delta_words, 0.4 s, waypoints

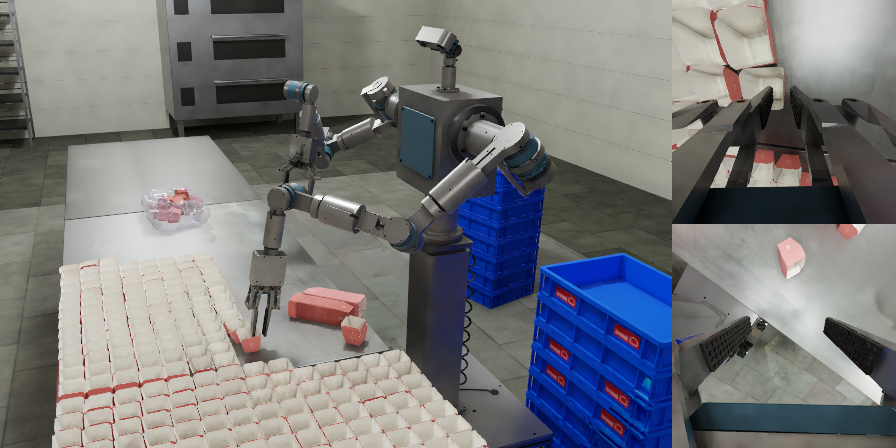R -135 702 2167, -16 98 -11, -83 -7 55, 92. L -200 857 1546, -17 98 -7, 92 18 35, 23. Camera 906, 0 34 94, 100 0 0

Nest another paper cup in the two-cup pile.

R right 0 L left 1 down 8 away 1 tipaway 0 close 21
